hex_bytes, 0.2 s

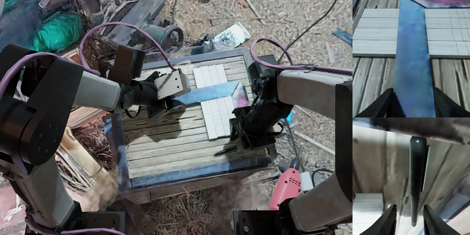R 143 687 198, -29 94 -20, 34 -10 -94, 27. L 0 683 319, 75 64 19, 22 3 -98, 40. Camera 698, -1 93 36, 100 1 0

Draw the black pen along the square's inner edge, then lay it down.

80880C7FE8067ED7F6FFF8147F37F480881F813FFF
